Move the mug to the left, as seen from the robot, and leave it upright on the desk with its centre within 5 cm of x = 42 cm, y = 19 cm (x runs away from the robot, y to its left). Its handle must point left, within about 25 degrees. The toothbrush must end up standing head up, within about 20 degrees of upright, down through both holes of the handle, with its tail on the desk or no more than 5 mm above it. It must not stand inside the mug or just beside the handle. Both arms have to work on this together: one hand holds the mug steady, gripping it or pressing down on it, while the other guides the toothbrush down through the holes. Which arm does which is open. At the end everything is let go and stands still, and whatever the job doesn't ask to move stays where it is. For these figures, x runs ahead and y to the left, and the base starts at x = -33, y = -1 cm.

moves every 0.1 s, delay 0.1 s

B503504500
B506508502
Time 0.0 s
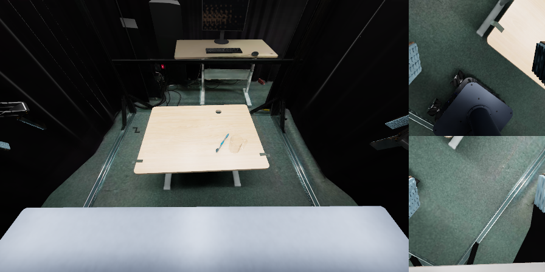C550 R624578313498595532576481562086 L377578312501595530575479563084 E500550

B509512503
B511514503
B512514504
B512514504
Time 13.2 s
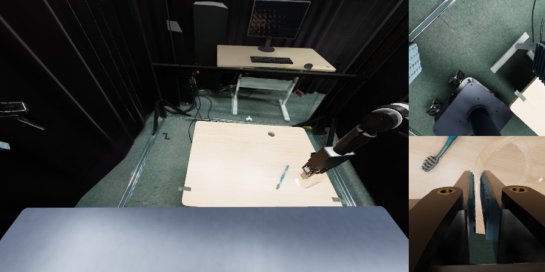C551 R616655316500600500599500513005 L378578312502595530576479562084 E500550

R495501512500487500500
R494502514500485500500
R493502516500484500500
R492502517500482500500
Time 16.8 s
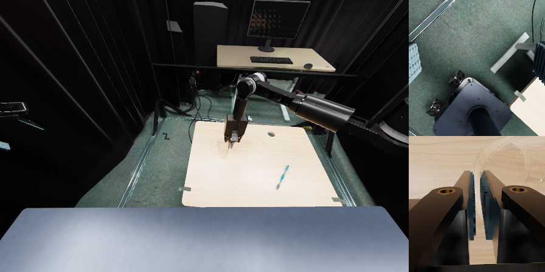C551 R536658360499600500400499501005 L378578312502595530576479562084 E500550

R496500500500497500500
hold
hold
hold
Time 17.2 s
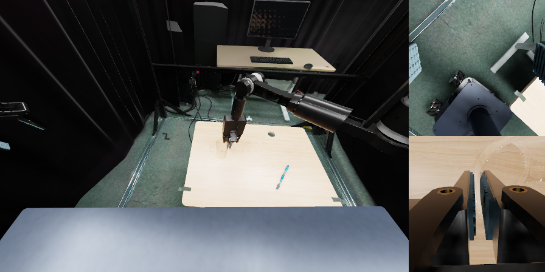C551 R535658360499600500400499498005 L378578312502595530576479562084 E500550

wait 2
R499506500
R499512500
R500514499
R500514499
R500508500
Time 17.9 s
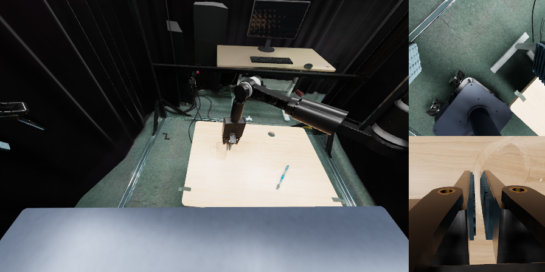C551 R535663360500600500400500498005 L378578312502595530576479562084 E500550

R500507500
R500510500
R499509500
R500506500
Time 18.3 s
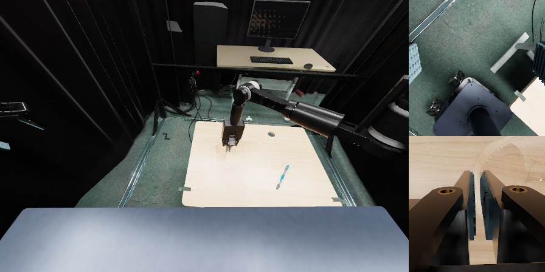C551 R535666360500600500400500498005 L378578312502595530576479562084 E500550

R500503500
hold
R500501500500499500520
R500501500500499500520
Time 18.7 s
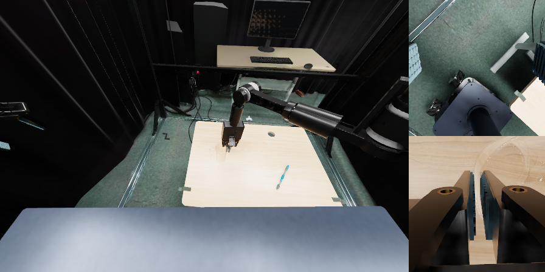C551 R535667360500600500400500497015 L378578312502595530576479562084 E500550

R500500500500500500515
hold
hold
hold
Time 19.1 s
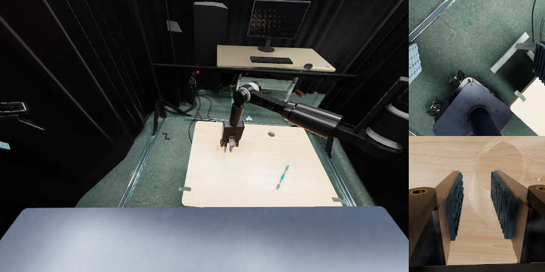C551 R535667360500600500400500497023 L378578312502595530576479562084 E500550

hold
R500494500500500500540
R500488500500500500540
R500486500501500500540
R500488500500500500531
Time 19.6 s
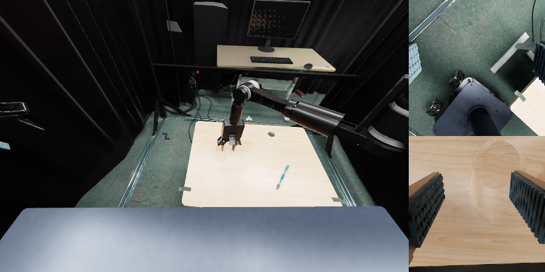C551 R534663360500600500400500497070 L378578312502595530576479562084 E500550

R500488501500500500519
R500487501500500500509
R500487500
R500486500
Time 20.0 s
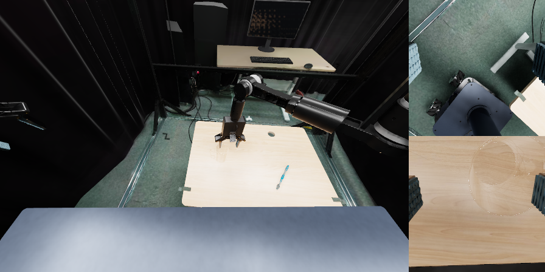C551 R534657360500600500400500497083 L378578312502595530576479562084 E500550

R500486500
R500491500
R500497500
hold
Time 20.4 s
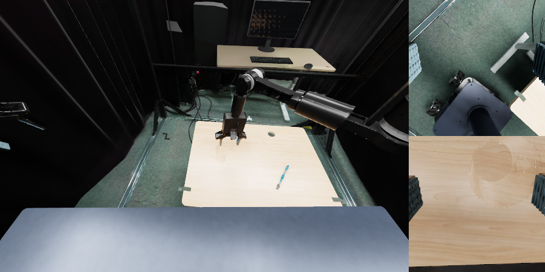C551 R534654360500600500400500497083 L378578312502595530576479562084 E500550

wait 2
R503501501
R510503502501502500500
R520505503501505500500
R530508503500507500500
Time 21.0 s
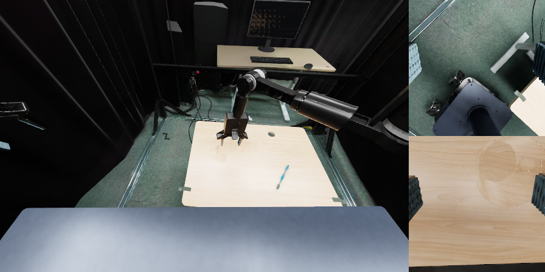C551 R540655361500600501400500502083 L378578312502595530576479562084 E500550

R538510502500508500500
R545511501501510500500
R550513498501512500500
R555514494501512500500
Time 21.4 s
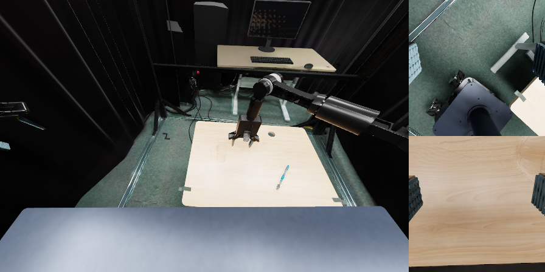C551 R557660360500600502401499516083 L378578312502595530576479562084 E500550

R559513490501513499500
R559513485502513499500
R557512480502513499500
R555510476501514499500
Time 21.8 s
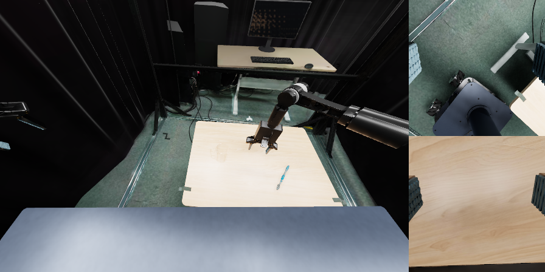C551 R581665354501600504406500535083 L378578313502595530576479562084 E500550

R551509473501514499500
R548508471502513499500
R542506470501512499500
R536504470501511499500
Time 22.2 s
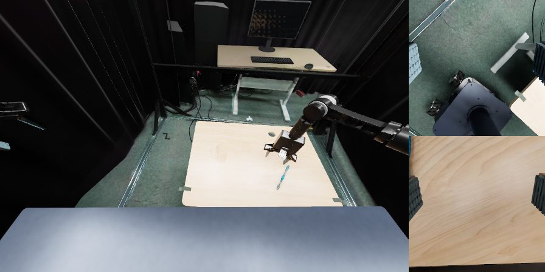C551 R601668341503600505415500553083 L378578313502595530576479562084 E500550

R530503472501509500500
R525501475501508500500
R519501479501507499500
R513501484501505499500
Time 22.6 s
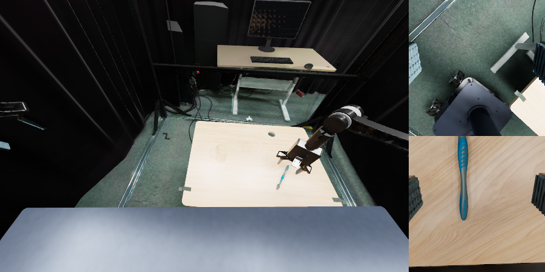C551 R611669331505600506422500563083 L378578313502595530576479562084 E500550

R508500491500503500500
R503500497
hold
hold
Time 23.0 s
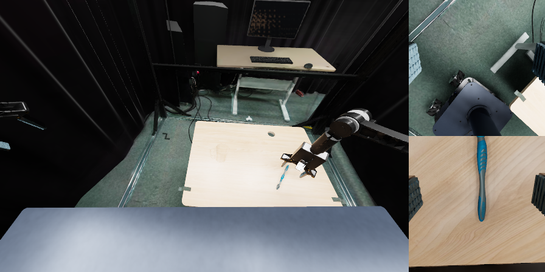C551 R613669329505600507424500565083 L378578313502595530576479562084 E500550

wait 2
R498505498500500500495
R495510497500500500495
R494513496500500500495
R494513495500500500491
R496509496500500499491
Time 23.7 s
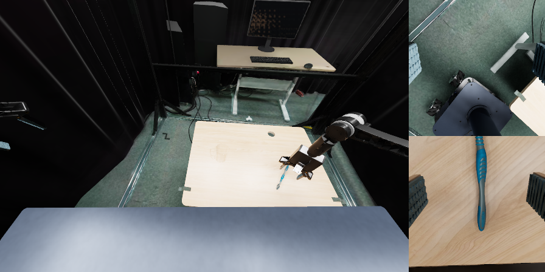C551 R611674327505600506424500565075 L378578313502595530576479562084 E500550

R496508497500499499491
R494511497500499500491
R494513496500500500491
R494512496500500500491
